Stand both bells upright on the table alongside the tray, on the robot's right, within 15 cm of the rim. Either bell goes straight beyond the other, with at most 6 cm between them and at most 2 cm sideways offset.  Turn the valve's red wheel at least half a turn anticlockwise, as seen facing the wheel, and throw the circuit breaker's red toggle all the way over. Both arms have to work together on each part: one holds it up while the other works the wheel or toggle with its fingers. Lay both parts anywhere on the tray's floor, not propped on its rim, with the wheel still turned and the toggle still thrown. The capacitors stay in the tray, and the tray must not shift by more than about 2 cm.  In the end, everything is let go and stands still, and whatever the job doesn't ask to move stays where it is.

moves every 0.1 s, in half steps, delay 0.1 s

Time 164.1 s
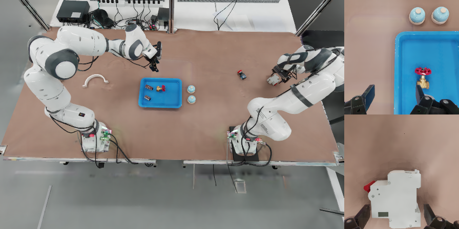C569 R720792443500600500446500584069e679651362 L478746435535594501499501400065e385630357

R498498496498500500460
R498498496498500500460
R498498496498500500460
R498498496500498500460
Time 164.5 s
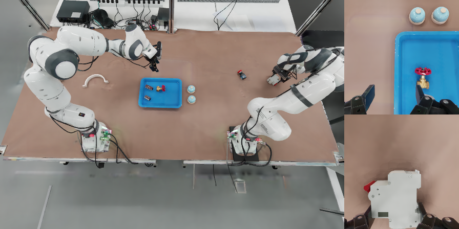C569 R719792443500600500446500584065e679650362 L478746435535594501499501400065e385630357

R498498496
R498498496
R498498498
R498498498
R498468498
R498438498
R500436500
R496416502502500500490
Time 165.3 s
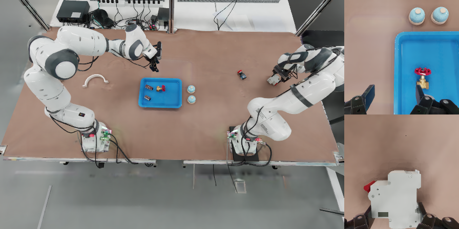C569 R720788442501600498446502584065e677648361 L478746435535594501499501400065e385630357

R492408502
R486400504504504504490
R488418504504502506490
R464430509506508508490
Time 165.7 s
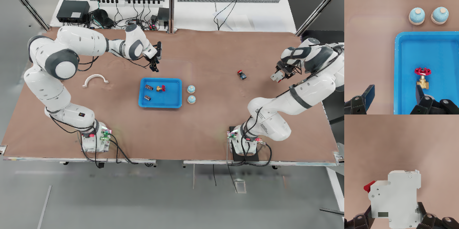C569 R719775442502600497447503585065e672643358 L478746435535594501499501400065e385630357

R442442513506514510490
R422448519506520512490
R436460517504518510490
R430468517504522510490
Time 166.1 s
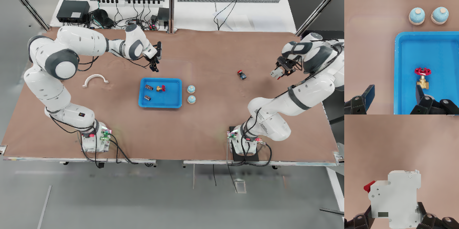C569 R710768443498600498451501587065e667638355 L478746435535594501499501400065e385630357

R424478519504526510490
R410484523504530512490
R422488523504524510490
R420486523504526510490
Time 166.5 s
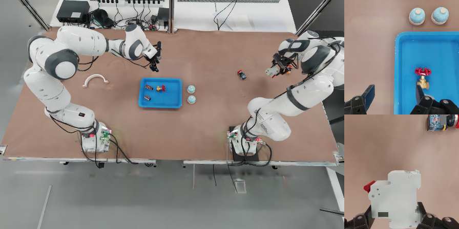C569 R699767445494600497461500592065e663636355 L478746435535594501499501400065e385630357

R416484523504528510490
R408482523502530512490
R426482523504526508490
R422480523502526508490
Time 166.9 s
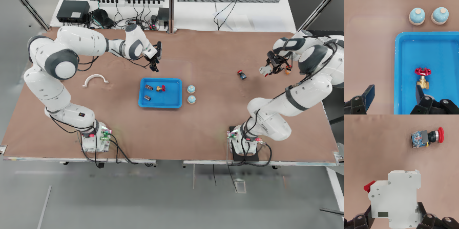C569 R687767446490599497472500596065e660635355 L478746435535594501499501400065e385630357

R418480523502528510490
R408480523502532512490
R424480521504526510490
R422480521502526510490
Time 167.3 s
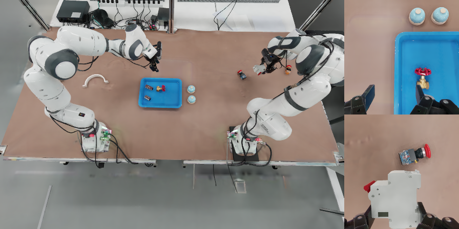C569 R675766447485599497483501599065e656633355 L478746435535594501499501400065e385630357

R418480521502528510490
R408478523502532510490
R424480523502526508490
R422478523502528508490
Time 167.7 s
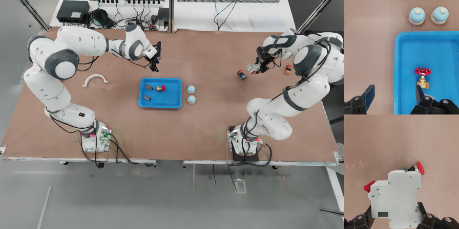C569 R662765448481598496494503600065e653632355 L478746435534594501499501400065e385630357

R420478523502530510490
R410478525502532512490
R426480525502526510490
R422480525502528508490
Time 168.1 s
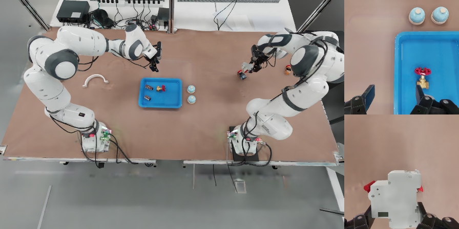C569 R650764448477597496506506600065e649631355 L478746435535594501499501400065e385630357

R418480525502530510490
R408478525502532510490
R426480525504526508490
R424478525502528508490
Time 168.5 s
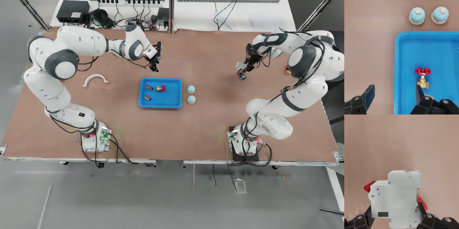C569 R638764448472596495517510598065e646631355 L478746435535594501499501400065e385630357

R420478525502530508490
R410478527500534510490
R424480527502528508490
R422480527502528508490
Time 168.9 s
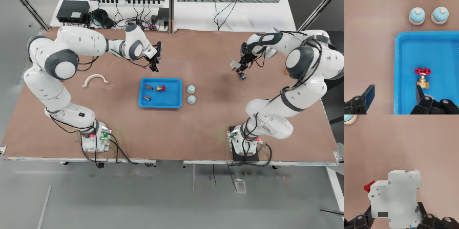C569 R626763448469595495528515595065e644630355 L478746435535594501499501400065e385630357

R418478525502530510490
R408478525500534510490
R424478525502528508490
R422478525500528508490
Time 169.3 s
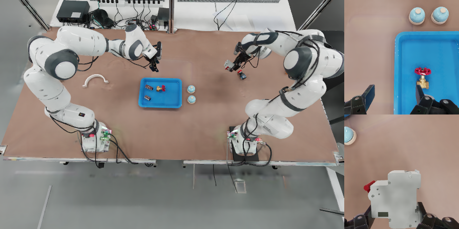C569 R614763447464593495538519591065e641630355 L478746435535594501499501400065e385630357

R418476525500530510490
R408476525498534512490
R424478525500528510490
R420478523500528508490
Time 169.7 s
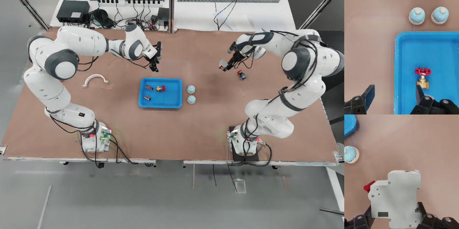C569 R602762446460592495547525585065e639630355 L478746435535594501499501400065e385630357

R416478523498530510490
R404476523498534512490
R420478525500528510490
R418478523498528510490 L504494504496504496500
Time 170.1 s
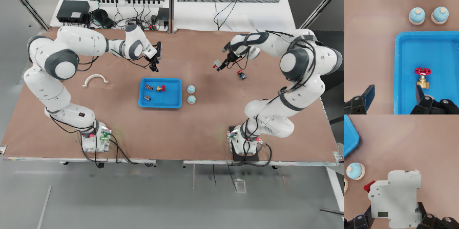C569 R590761445457590495555530578065e636630355 L478746435535594501499501400065e385630357

R414478523496530510490 L510490508492506492500
R404478523494534512490 L514486510488508486500
R418480525498528512490 L518486508488508486500
R414480523496528514490 L524484510486510484500
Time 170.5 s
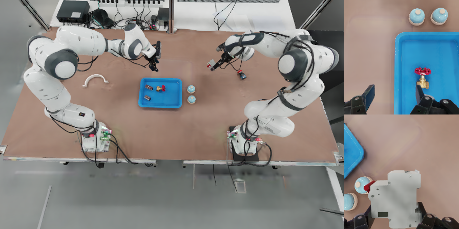C569 R579760444454589495562536570065e634629356 L477745436537593499498499400065e385630357

R410482523494530514490 L530484512484512482500
R400482523492534516490 L536484513482512480500
R412484525494528514490 L536488515484512480500
R406484523494528516490e490512526 L538490517484512480500
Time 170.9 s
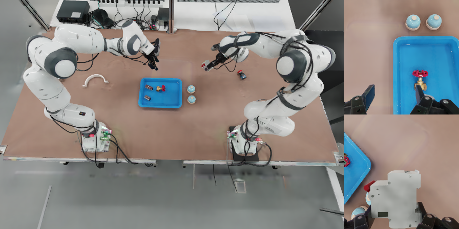C569 R568759442451587496568541561065e632630356 L478743436541591493495495400065e384631359

R402484523492530518490e490514528 L540490517482512478500
R392482526490532518490 L542488517482512476500
R410484529492528516490 L538490515484510478500
R408484531492528516490 L538488517484512478500
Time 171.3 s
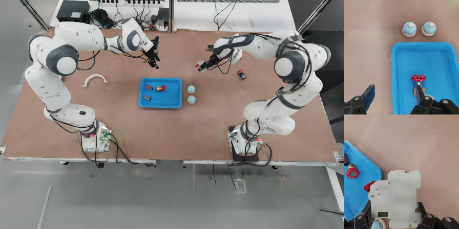C569 R556758438448585496572546552065e629630357 L480742438547587487492489401065e383632363

R402482531490530518490 L538488517484512478500
R390480532488532520490 L542484517482512476500
R402480533490528520490 L538486517484510478500
R398478531488528520490 L540486517484510476500
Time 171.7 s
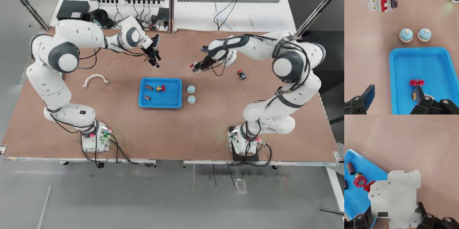C569 R545758436445583496575552541065e627631359 L482740439551584480488484402065e383634366

R394478530488530520490 L540486517484512474500
R384476528486534520490 L542484517484512474500
R398478527488528518490 L538486517486510476500
R396478526486528520490 L540486519486510476500
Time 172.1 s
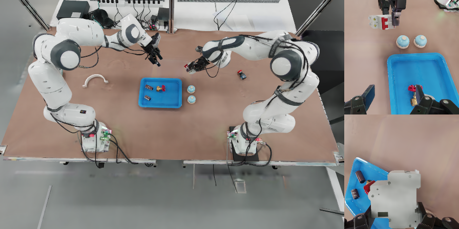C569 R533757434441581496576557530065e625633362 L484739440555579474483480403065e382636371

R394478524486530520490 L542486517484510474500
R390476524484532520490 L544486517484512472500
R402478525486528518490 L540488517486510474500
R408480525486526518490 L542496513488508478500
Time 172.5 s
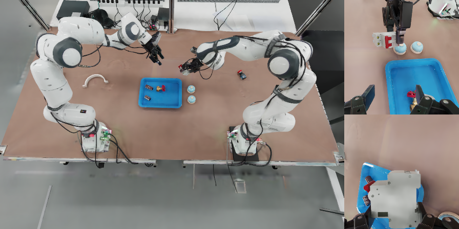C569 R522756431438578496576562519065e623635365 L487738441560574468479476405065e382639375

R418480529488524518490 L542502509490506480500
R424480531490524516490 L542504503492506482500
R432480533490522514490 L540502501492506484500
R438482533492522514490 L536502503494504484500
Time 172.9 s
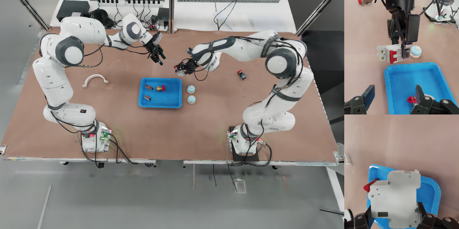C569 R514756429435576496575565511065e621637368 L489739441561571466477475406065e382642378

R445482535494520514490 L534500506494504484500
R450482535494518512490 L532500508494504486500
R454482535494518512490 L532500508494504486500
R454482535494518512490 L532500508494504486500
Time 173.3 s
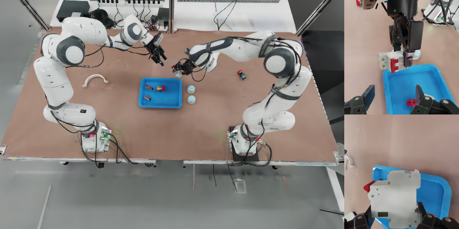C569 R510756428434575496574566507065e620638369 L491740440562570465476474406065e382643379

R454484535494518512490 L532502508494504486500
R459484537496516512490 L530502506496504486500
R465484537496514510490 L528500508496504488500
R471484538498514510490 L526498508496502488500
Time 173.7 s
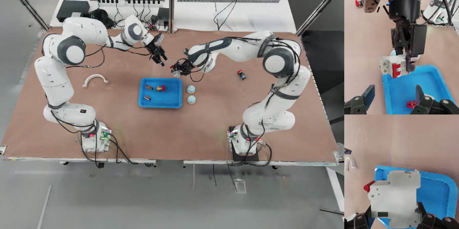C569 R507755427433574496574567504065e619638370 L492740440562569464475473407065e383643380

R473484540498514510490 L524496510496502488500
R475484540498514510490 L524496510496502488500
R475484538498514510490 L524496508496502488500
R476488532498510508490 L520500508496502490500
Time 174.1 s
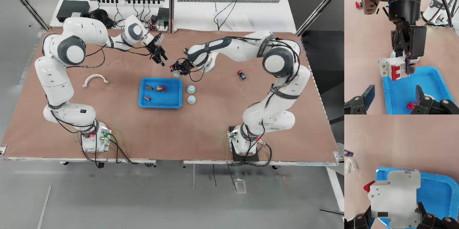C569 R506754430431573498573569502065e619639371 L493740440564568464475474407065e383644381

R482494522500506506490 L516502504498502494500
R490498512 L510502502
R496500502 L504498500
hold
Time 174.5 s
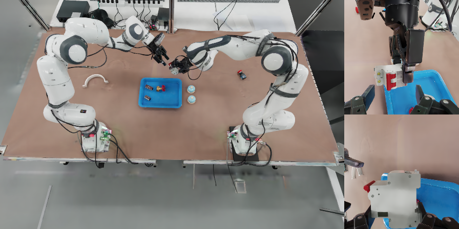C569 R504754433429571500571571499065e619641373 L495740441566565462473473407065e383646383

R504498496 L496496498
R504496496 L494498498
R506498498 L494500498
R506498498 L494500498
R508498498 L494500498
R508498498 L494500498
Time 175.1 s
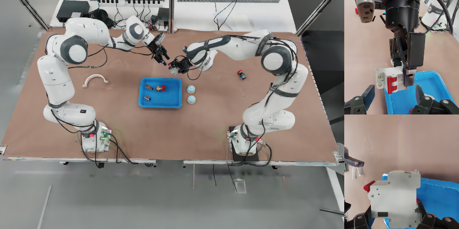C569 R503754433429571500571571499065e619641374 L496740441566565462473473408065e383646383

R508498498 L494500498
R508498498 L494500496
R508498498 L494500496
R506498498 L494502496
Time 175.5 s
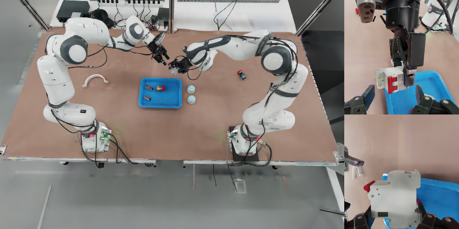C569 R503754433429570500570571500065e619641373 L496739442566565462473474407065e383646383

R506500498 L496502494
R506502496 L496504494
R506504496 L498502496
R506504496
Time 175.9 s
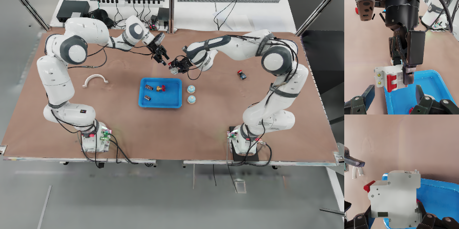C569 R503753433429571500571571500065e619641373 L495740441565565462473474407065e383646382

R504502500
hold
hold
hold
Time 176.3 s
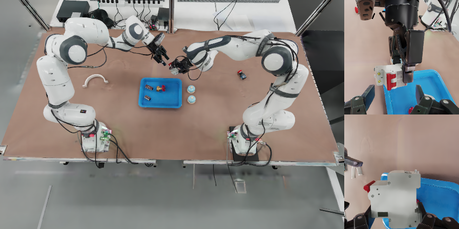C569 R504754432430571500571570500065e619641373 L495740441565566462473474407065e383645382

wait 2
L506504496
L510508492
L514510488
L516512486
L514510492
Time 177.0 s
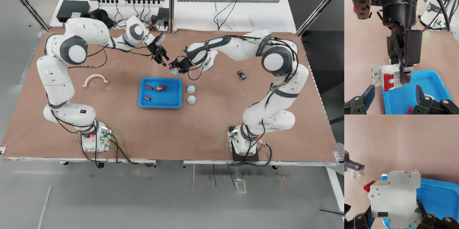C569 R504754433430571500571570500065e619641373 L496740439565565462473473408065e384645382

L514510494
L514510494
L512508496
L514508496
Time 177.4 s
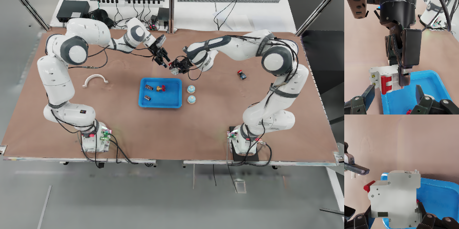C569 R504754432430571500571570500065e619640373 L497742438565566462473473408065e384645382

L514506496
L514506496
L514506496
L512506498
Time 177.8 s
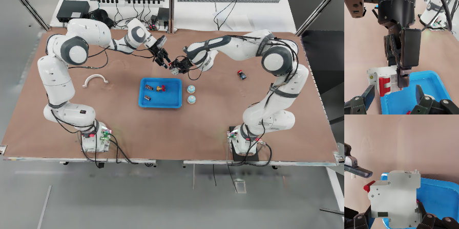C569 R504754432430571500571570500065e619640373 L498742437565566462473473408065e385645382

L510504500
L508502502
L508502502
L508502502
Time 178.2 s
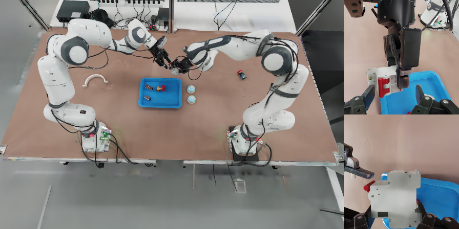C569 R504753432430571500571570500065e619640373 L498743437565566462473473407065e385645382

L506502500
L504502500
hold
hold
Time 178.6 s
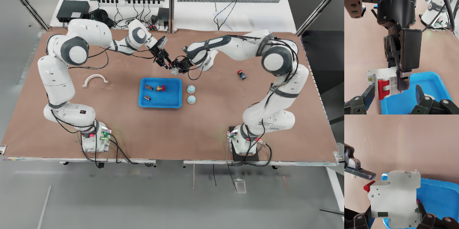C569 R504753433430571500571570500065e619640373 L499743436565566463474474407065e385645382

hold
hold
hold
hold
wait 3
